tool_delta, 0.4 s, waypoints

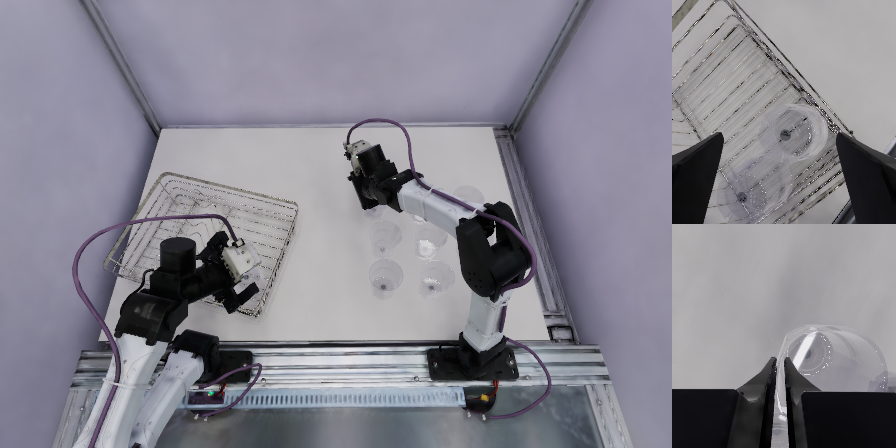R 69 858 587, -27 75 60, 89 -4 45, 7. L -207 777 343, 57 57 59, 53 29 -80, 89. Camera 960, -1 86 51, 100 1 0

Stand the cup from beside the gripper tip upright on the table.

R490509497496493502493 L484495520493490500501
